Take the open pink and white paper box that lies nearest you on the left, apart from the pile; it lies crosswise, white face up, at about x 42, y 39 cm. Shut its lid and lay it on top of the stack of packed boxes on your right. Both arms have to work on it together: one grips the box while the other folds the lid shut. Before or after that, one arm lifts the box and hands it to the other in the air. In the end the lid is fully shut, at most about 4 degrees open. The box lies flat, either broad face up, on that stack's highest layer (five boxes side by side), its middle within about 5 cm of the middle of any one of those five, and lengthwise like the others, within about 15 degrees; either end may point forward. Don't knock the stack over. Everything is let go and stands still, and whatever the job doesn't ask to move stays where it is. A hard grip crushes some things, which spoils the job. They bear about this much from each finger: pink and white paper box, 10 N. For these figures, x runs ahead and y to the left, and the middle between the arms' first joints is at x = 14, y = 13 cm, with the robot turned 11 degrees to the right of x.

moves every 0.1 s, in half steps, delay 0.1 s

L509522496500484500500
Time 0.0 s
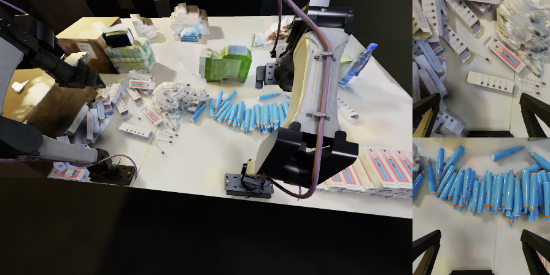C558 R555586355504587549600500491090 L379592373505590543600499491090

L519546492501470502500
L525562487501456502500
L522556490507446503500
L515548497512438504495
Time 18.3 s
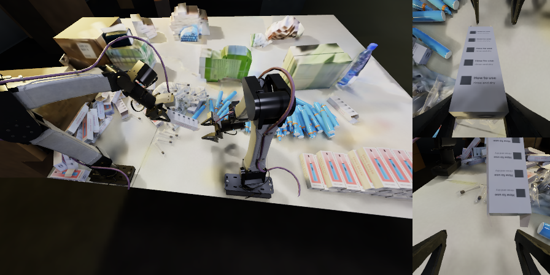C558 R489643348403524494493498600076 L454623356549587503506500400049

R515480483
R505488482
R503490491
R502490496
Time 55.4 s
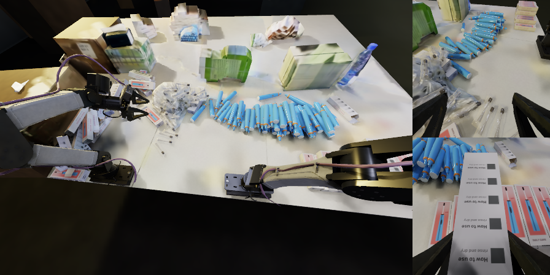C558 R636615284518559578598489485049 L432612362591538516517500401073

R505506487
R505506487
R504506488
R502506489
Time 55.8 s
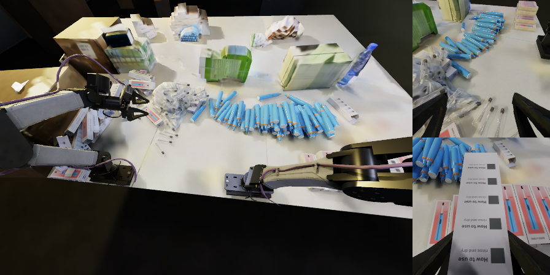C558 R637615283519559578598489485049 L432612362591538516517500401073

R498504494
hold
R496498501
hold
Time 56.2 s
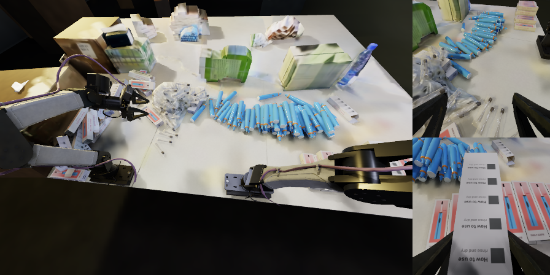C558 R637616282519559578598490484049 L432612362591538516517500401073

hold
hold
hold
hold
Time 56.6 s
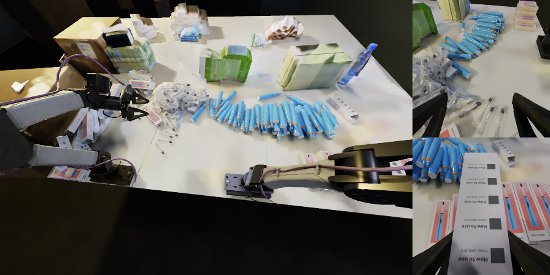C558 R637615282519559578598490484049 L432612362591538516517500401073

R527508508499500503500
R556514515498502504500
R556516515
R563522525499500506500
R570520525497500507500
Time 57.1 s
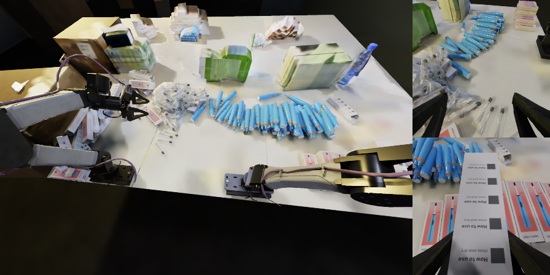C558 R643617283518560578598493483049 L432612362591538516517500401073

R564516519
R550526519498502508500
R534530518501502512500
R530524511498502508500
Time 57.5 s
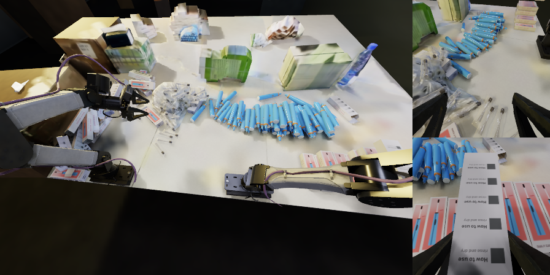C558 R654620285518560578598494482049 L432612362591538516517500401073

R521530510498500508500
R511532509498498508500
R510530508499498506500
R506524508
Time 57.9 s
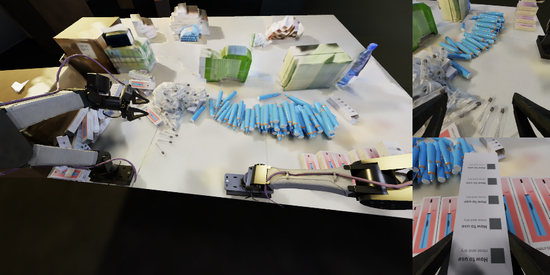C558 R657624286516561578598498481049 L432612362591538516517500401073

R504522509
R506520508
R506526508498498501500
R507530507
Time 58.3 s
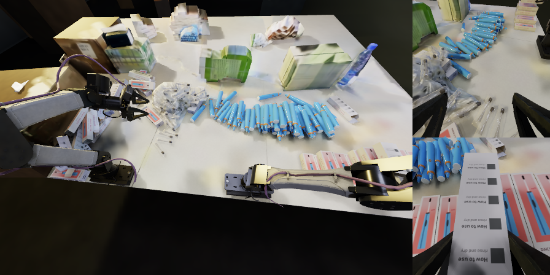C558 R657626286516560578598500481049 L432612362591538516517500401073

R507536507498498504500
R507536507
R506528508
R506518508
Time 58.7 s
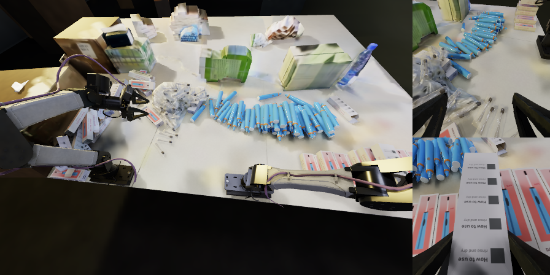C558 R658628286515560578598502481049 L432612362591538516517500401073

R506512508
R506512508
R505512507
R505512507
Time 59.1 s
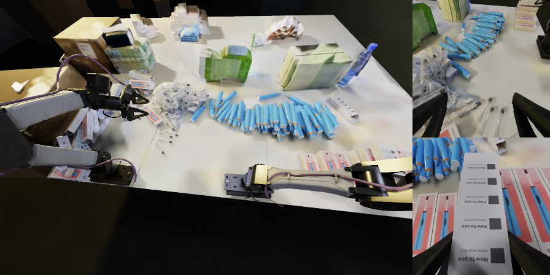C558 R658629286514561578598502481049 L432612362591538516517500401073

R502510503
R500506500
R499506498
hold
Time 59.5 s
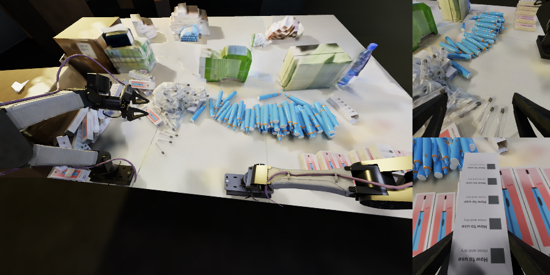C558 R659630287514562578598501482049 L432612362591538516517500401073

hold
hold
hold
R500500500500500500525
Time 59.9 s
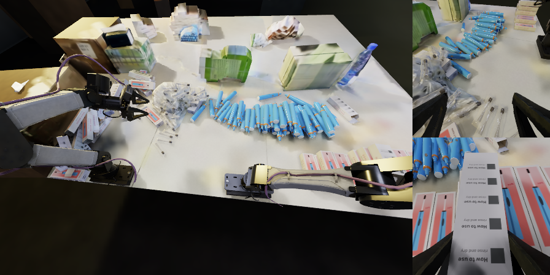C558 R659631287514562578598501482049 L432612362591538516517500401073

R500500500501500502525
R500500500501500502514
hold
R500494500
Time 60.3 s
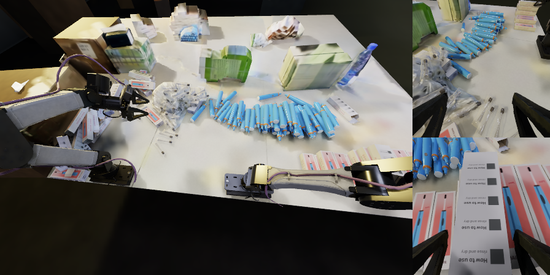C558 R658632287513561578598502482073 L432612362591538516517500401073

R500488500
R498466487500500490500
R497446475498500482500
R491428465497498475500
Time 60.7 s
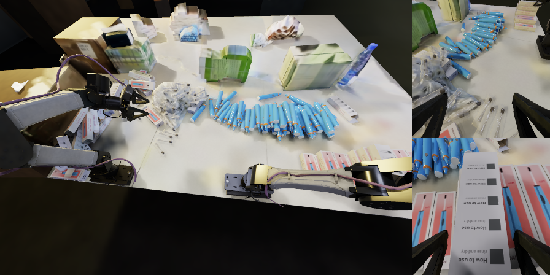C558 R658631287513561578598501482073 L432612362591538516517500401073

R484408455496500469500
R471388450496500462500
R457374452495498457500
R464400472499498467500
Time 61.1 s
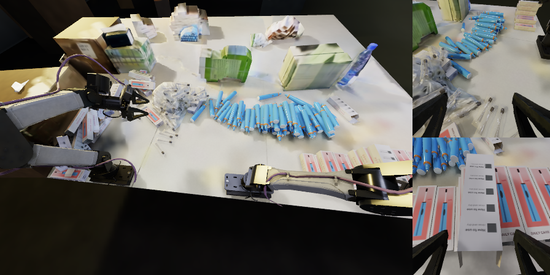C558 R656624279520562576598491481073 L432612362591538516517500401073

R477434491501496477500
R489468505504496488500
R493482512505496494500
R493484512505498494500
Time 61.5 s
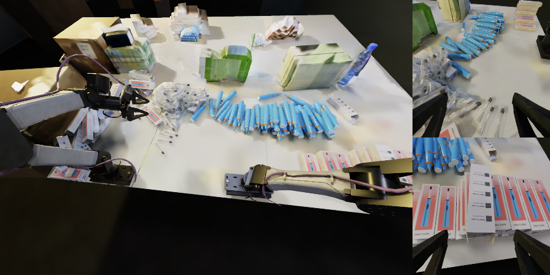C558 R653615275526561575596481482073 L432612362591538516517500401073

R493482512505498497500
R496482508504500495500
R499476506500500493500
R499478506500500493500
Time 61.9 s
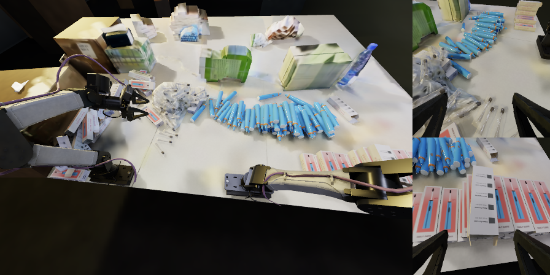C558 R652616276526559576597482482073 L432612362591538516517500401073

R501486502
R503496501
R504506499
R504508499
